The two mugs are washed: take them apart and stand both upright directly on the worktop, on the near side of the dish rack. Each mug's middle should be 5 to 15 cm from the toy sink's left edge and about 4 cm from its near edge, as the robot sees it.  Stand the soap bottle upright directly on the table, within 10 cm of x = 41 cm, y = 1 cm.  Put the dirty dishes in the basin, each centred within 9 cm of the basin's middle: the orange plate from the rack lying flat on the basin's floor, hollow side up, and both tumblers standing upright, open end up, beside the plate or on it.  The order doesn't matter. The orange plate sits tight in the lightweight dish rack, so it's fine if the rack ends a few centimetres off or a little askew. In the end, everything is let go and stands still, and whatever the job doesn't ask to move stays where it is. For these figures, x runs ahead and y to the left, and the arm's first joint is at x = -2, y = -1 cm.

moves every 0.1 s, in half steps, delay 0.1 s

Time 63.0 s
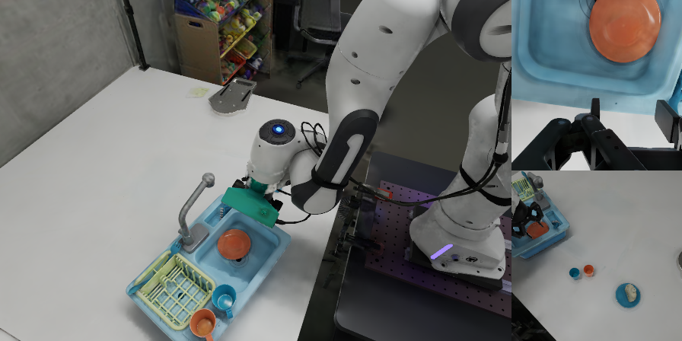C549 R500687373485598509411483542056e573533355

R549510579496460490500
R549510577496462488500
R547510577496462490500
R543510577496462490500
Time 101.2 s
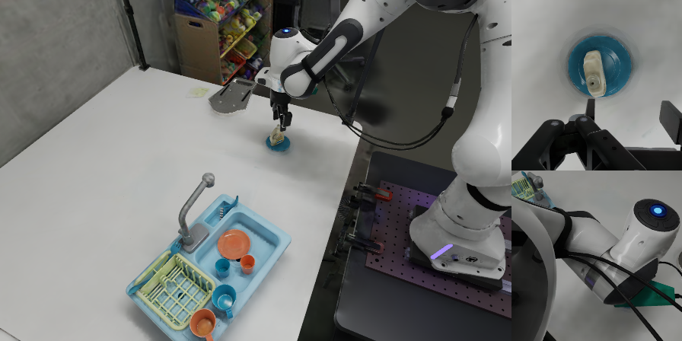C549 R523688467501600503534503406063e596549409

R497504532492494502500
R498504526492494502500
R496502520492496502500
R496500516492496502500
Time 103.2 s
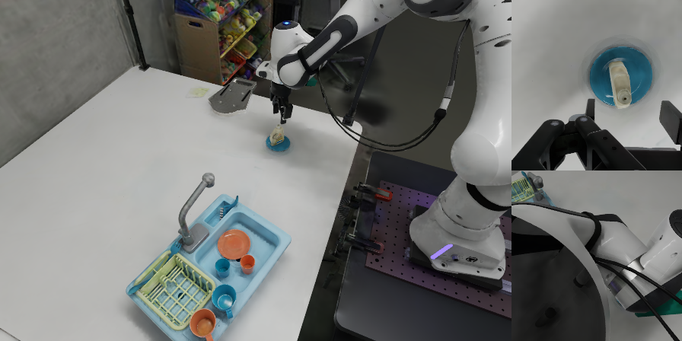C549 R524688477500600500538500407063e596555414

hold
R500518498500484500493
R498536494500468500493
R498554494500470500495
R498564500502478502500
R496562506504486502500
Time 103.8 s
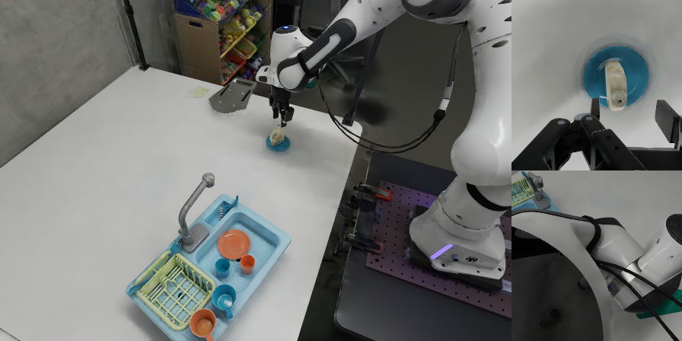C549 R524692475501600498547498412056e596557415

R496548512506492502500
R498540514506494502500
R498532516508496500500
R500528518508496500500
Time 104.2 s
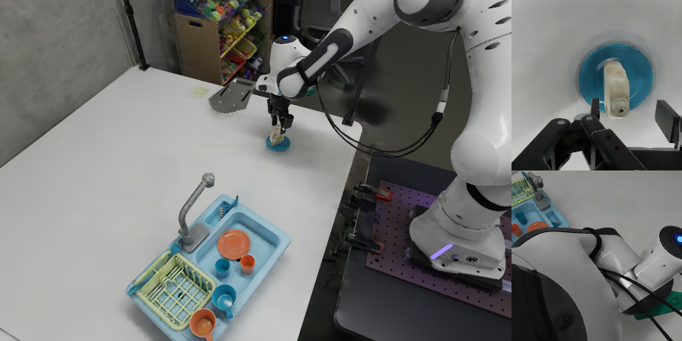C549 R524699474500600496550497414056e595561417

R500526518508496500500
R500526516508498500500
R500526516508498500500
R500526514508496500500
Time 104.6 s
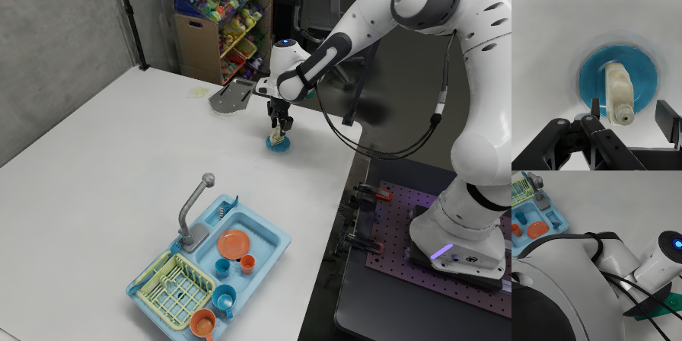C549 R523703474500600496550497414056e595564418

R500520514510496498500
R500514514510496498500
R500510514510496498500
R500506514510498498500
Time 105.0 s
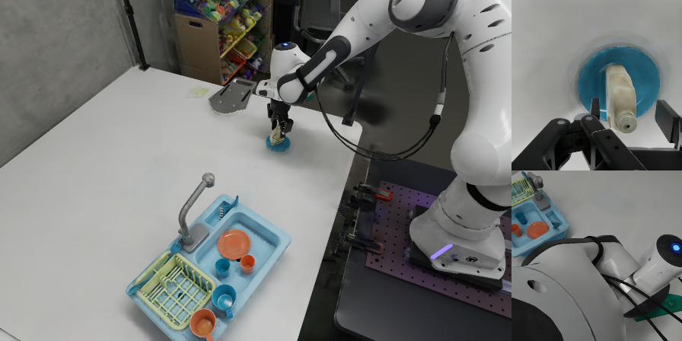C549 R524705474500600496551497414056e595565419

R500506514510498498500
R500506514508498498500
R500504510508500498500
R500502506
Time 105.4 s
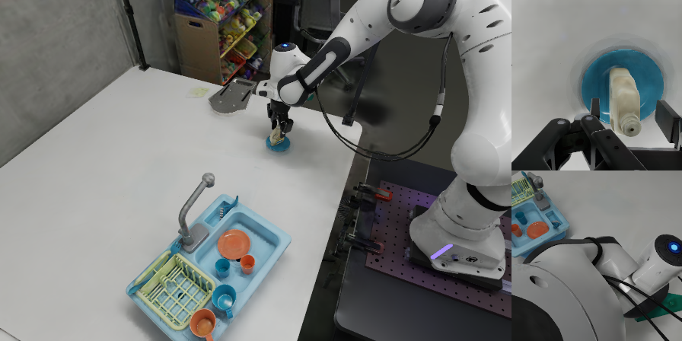C549 R524705475500600498552498415056e594565419

hold
hold
hold
hold
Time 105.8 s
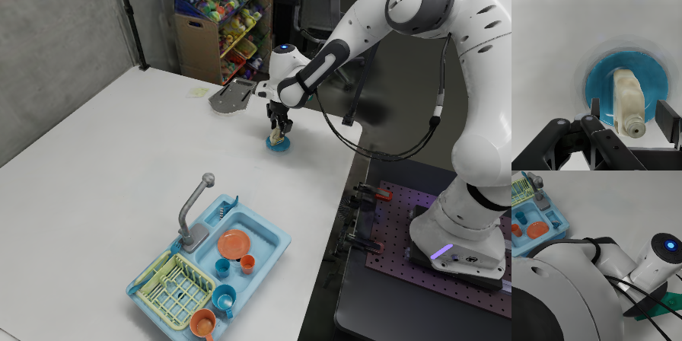C549 R523706476500600500552500414056e593566419

hold
hold
hold
R502498498498498500460
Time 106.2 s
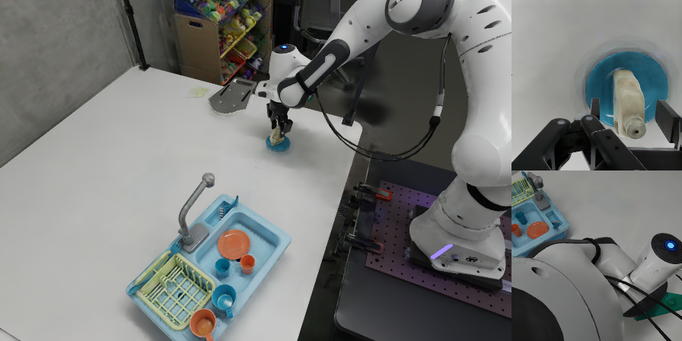C549 R523706476500600500551500414056e593566419

R502498498498498500460
R500498498498498500460
R502498498498498500460
R502496498498498500466
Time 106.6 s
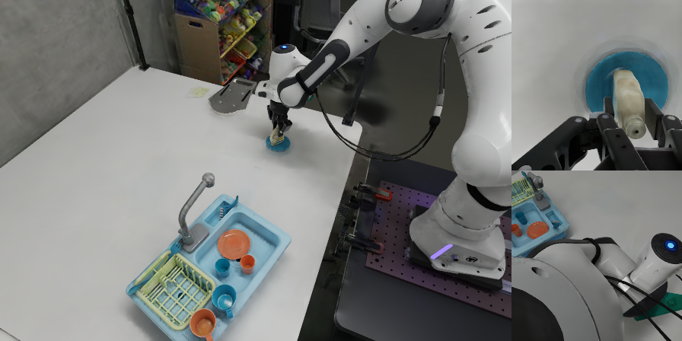C549 R523706476500600500551500414034e593566419

R502496498498498500476
R500488498498498500478
R500480498498498500478
R500464498498498500478
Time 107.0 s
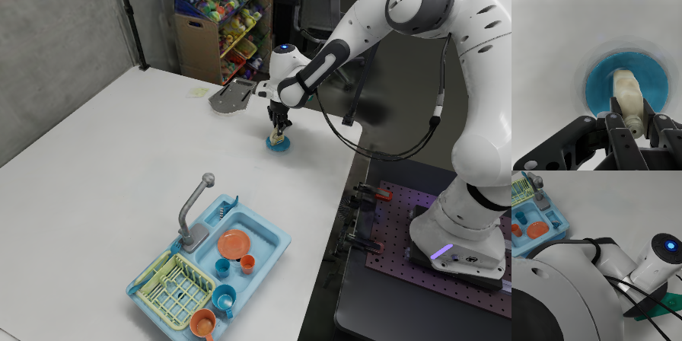C549 R523706476500600500551500414022e593565418

R502452496
R504436494
R504428490
R506442486
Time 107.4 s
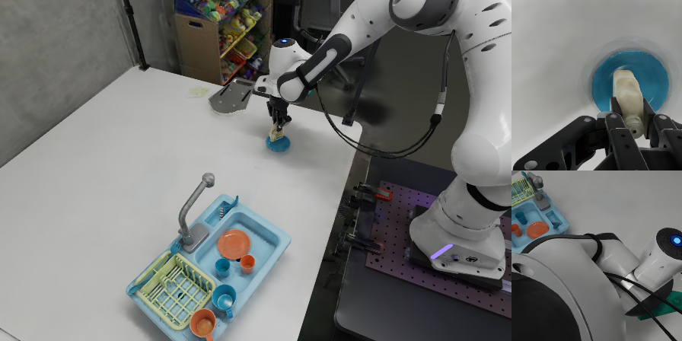C549 R523700478500600501551501414022e594563418

R508462482
R508480480
R506492480
R504496480
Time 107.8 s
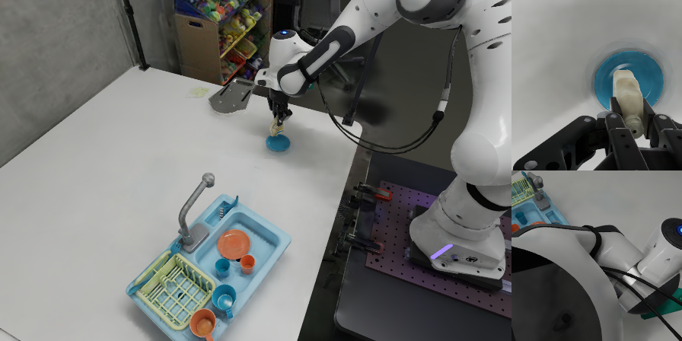C549 R523695478501600502552502414022e596559416

R502494482
R502492486
R502492492
R502494496
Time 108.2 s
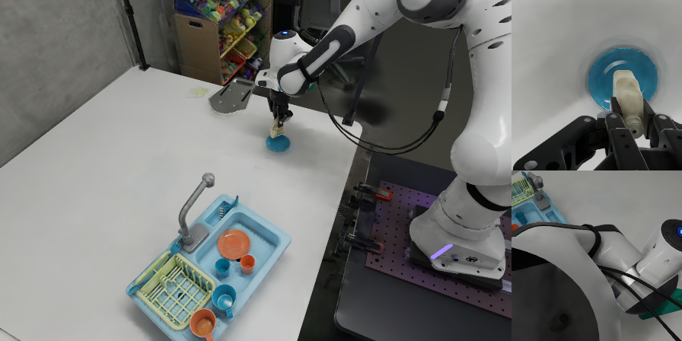C549 R523695476500600500552500414022e596559416

R502496498
hold
hold
hold
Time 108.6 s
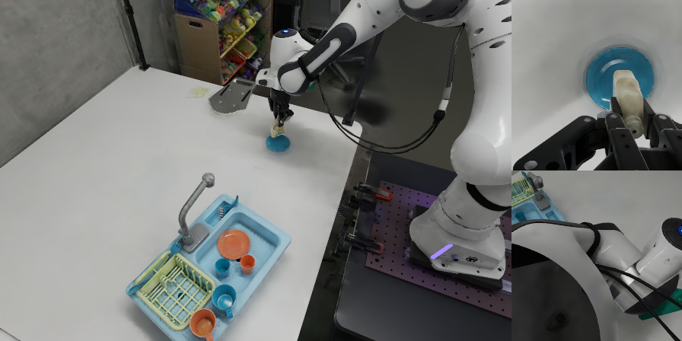C549 R524694476501600499552499415022e596558416

hold
R496502476
R497504450
R495502426
R495500414
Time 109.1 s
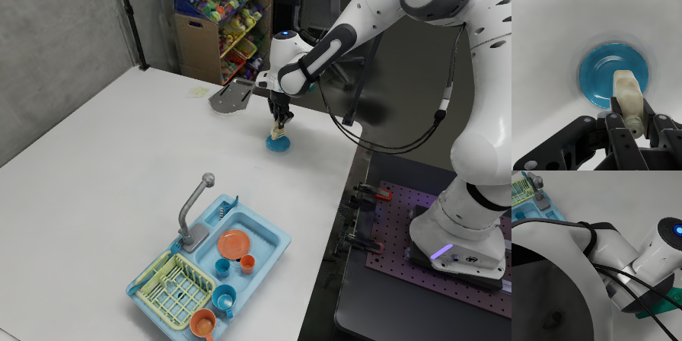C549 R524695472501600498553498415022e596557415

R496498410506504502490
R496496408506506502490
R498496410508506500490
R499496412508504500490
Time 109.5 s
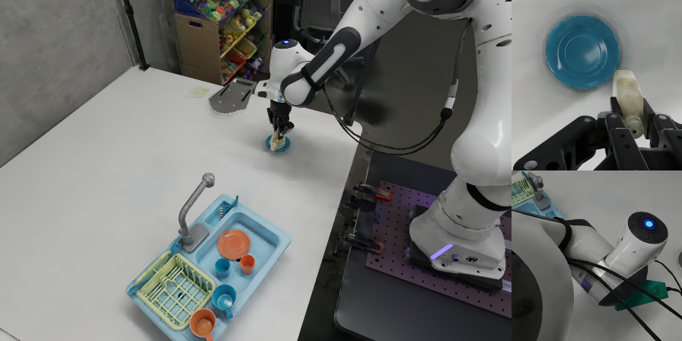C549 R523695458500600496553497415022e596552412

R499496412508504500490
R499496414508504500490
R499496416508504500490
R499496416510502500490
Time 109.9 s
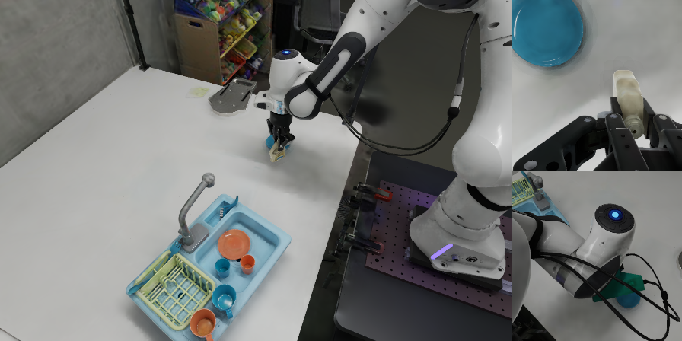C549 R522696444500600496553496415022e594548407

R499496416510502500490
R499496416510502500490
R499496418508504500490
R499496420508504500490
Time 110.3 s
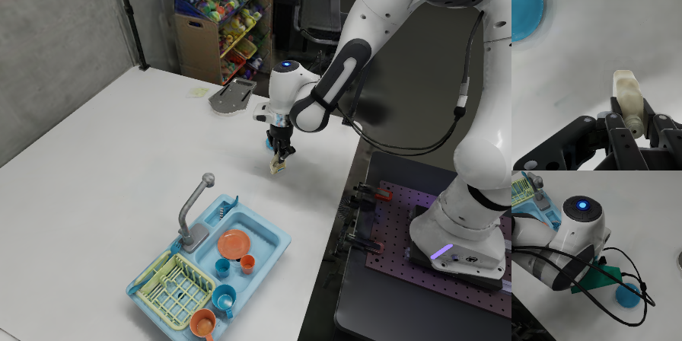C549 R522696429501600496553496415022e592544403

R497496422508504502490
R497496422510504502490
R497498422510504502490
R495500420508502502490
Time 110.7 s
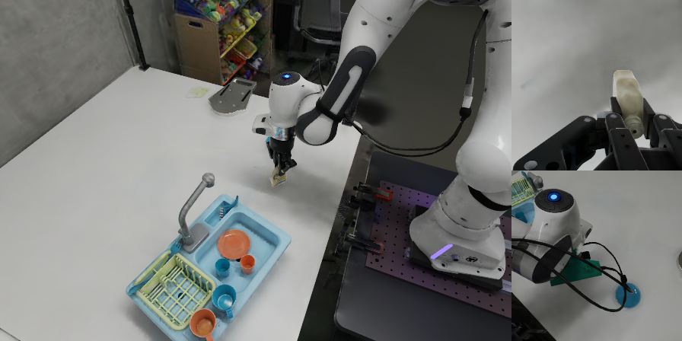C549 R522696417501600496553496415022e590541399

R493502420508502504490
R493504424508502504490e465486451
R495504448508504504490
R495512460508504504490
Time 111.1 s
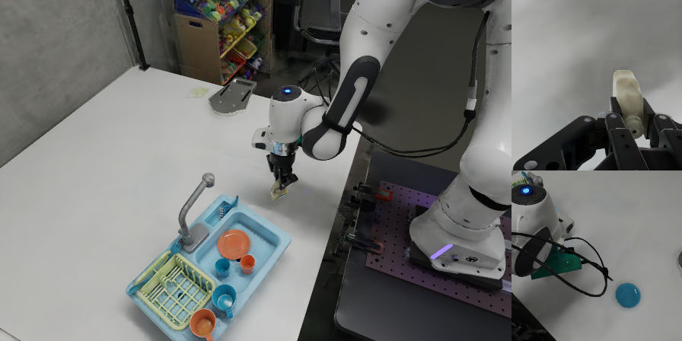C549 R522697402502600497553497415022e585539393

R493518470506504504490
R492524476506504504490
R490522480504502504490
R488528488504502504490
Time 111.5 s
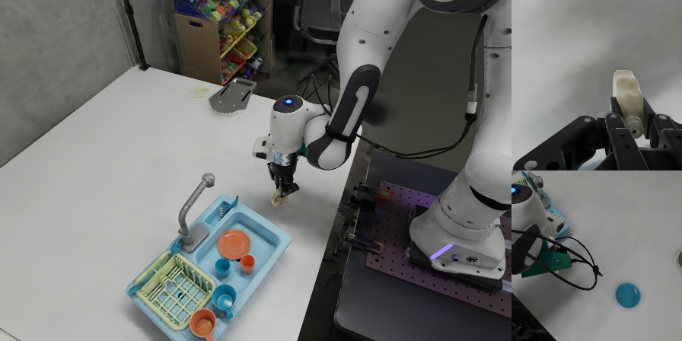C549 R522699397502600498553498415022e582539389

R486530496504502504490
R486534502504504504490
R486536504502504504490
R482536504502502506490
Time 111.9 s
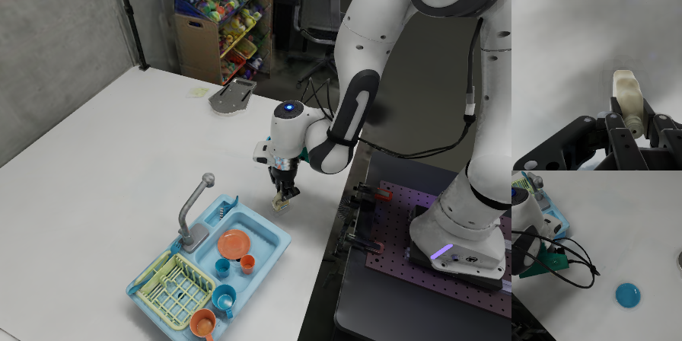C549 R523701395502600499552498415022e580540389

R480536506502502506490
R478534506
R478528506
R478522506
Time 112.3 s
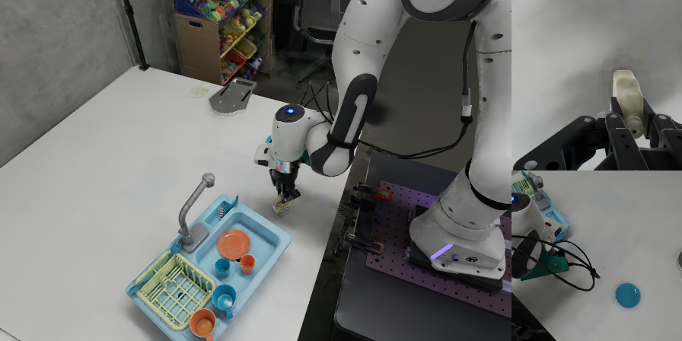C549 R524704395502600499552498415022e578542389

R478518506
R478516506
R482514504
R488510502
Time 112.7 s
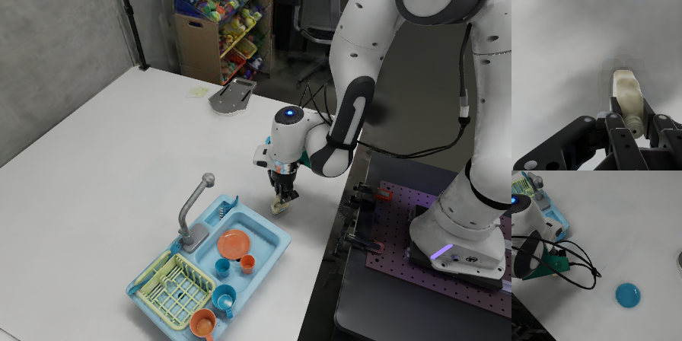C549 R522705395501600500552499415022e577543390

R494506500
hold
hold
R502496500
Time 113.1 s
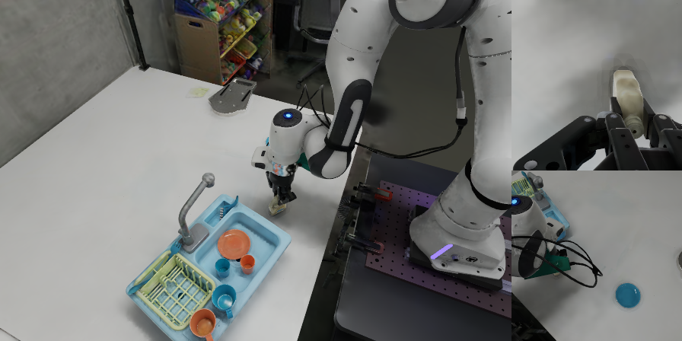C549 R521707395500600500552500414022e575545390

R502496500
R502496500
R502496500
R502496500
R502496500
R502496500
R502496500
R502496500500500500534
R502496500500500500534
R502496500500500500534
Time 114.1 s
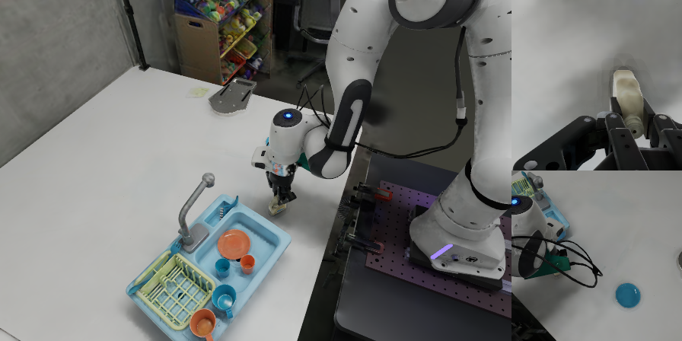C549 R521707395500600500552500414023e575545390

R502494500500500500532
R502492500500500500523
R504490498500500498514
R504468498500500498505
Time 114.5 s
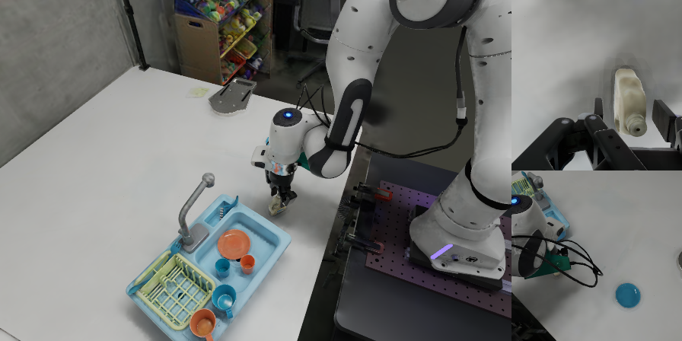C549 R520706396499600500552500414054e576544390

R506448496
R508416496
R512392496
R516382498
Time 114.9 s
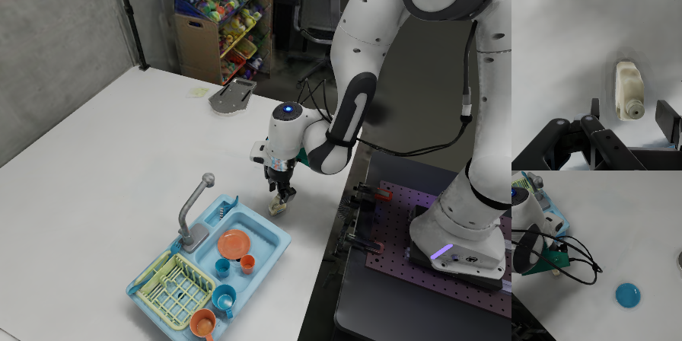C549 R519700396498600500551501414056e580540388

R520382498
R522400496
R522418494498496496500
R522448492498496496500
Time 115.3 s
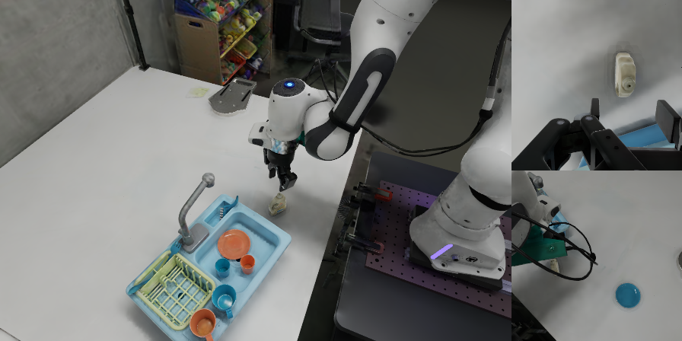C549 R518685397498600501550502413056e590531383

R520474492496496496500
R516490492496496496500
R512498490496496496500
R508500492494498496500
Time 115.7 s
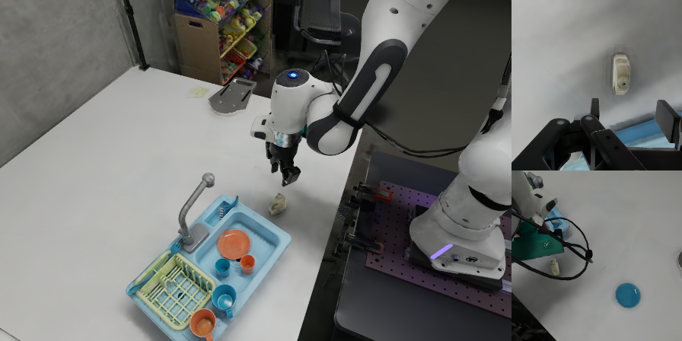C549 R520679397498600502550503414056e594527379

R506500492496498496500
R504498494
hold
hold
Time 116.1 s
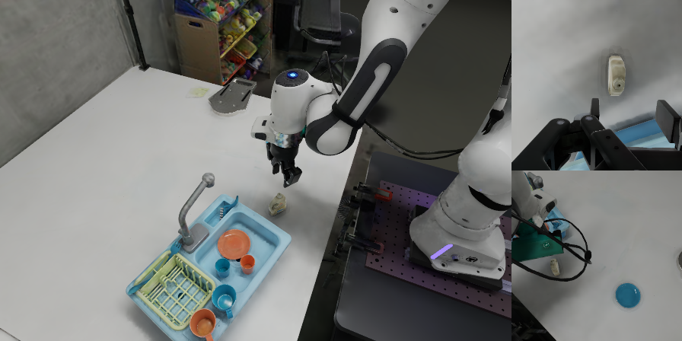C549 R521679396500600500551500414056e594527379

hold
hold
hold
hold
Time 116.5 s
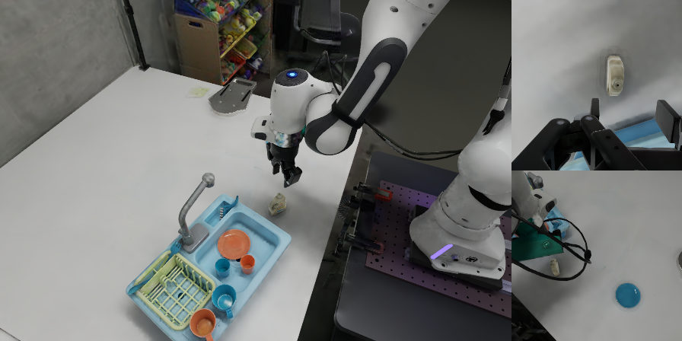C549 R521679395500600500551500414056e594526378

hold
hold
hold
hold
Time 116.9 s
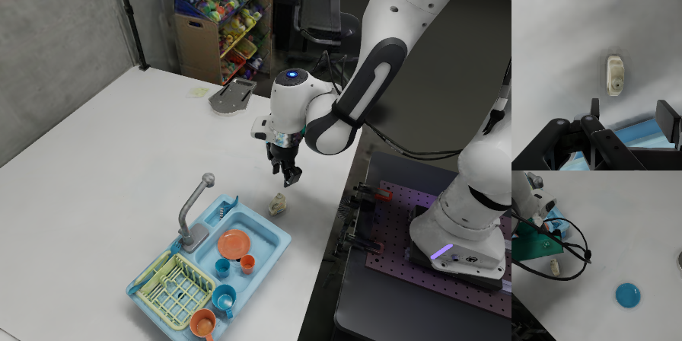C549 R521679395500600500551500414056e594526378

hold
hold
hold
hold
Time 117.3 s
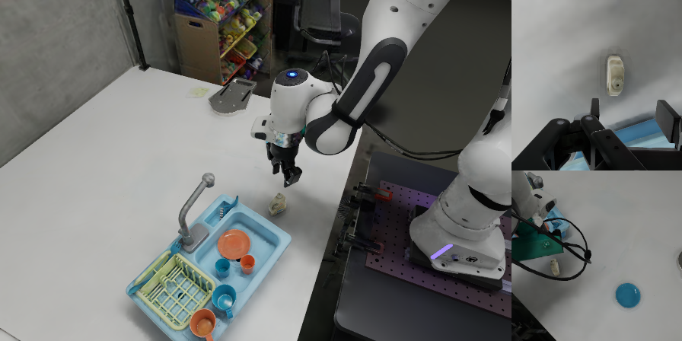C549 R521679395500600500551500414056e594526378

hold
hold
hold
hold
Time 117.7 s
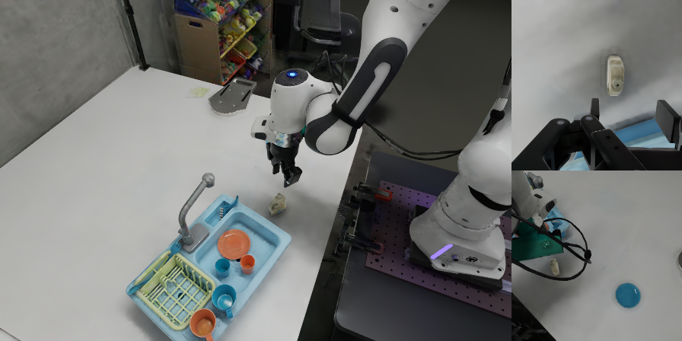C549 R521679395500600500551500414056e594526378

done
